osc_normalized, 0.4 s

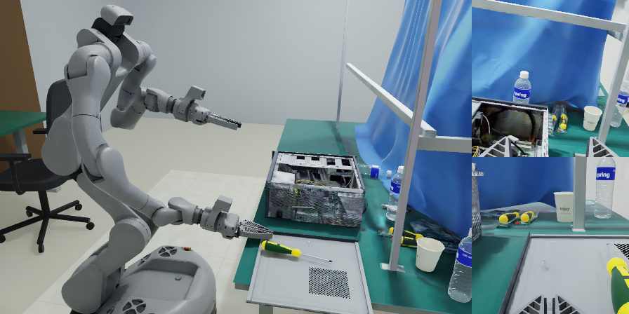R 592 -187 27, 98 -2 -18, -2 -100 0, 5. L 441 7 356, 97 -8 -25, -4 -99 16, 58. Base. Camera 664 -1263 703, -16 93 -34, 99 17 0

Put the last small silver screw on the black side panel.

[-0.001, 0.004, -0.028, -0.002, -0.002, 0.004, 1.00, 0.000, 0.000, 0.000, 0.000, 0.000, 0.000, 0.00, 0.000, 0.000, 0.000]
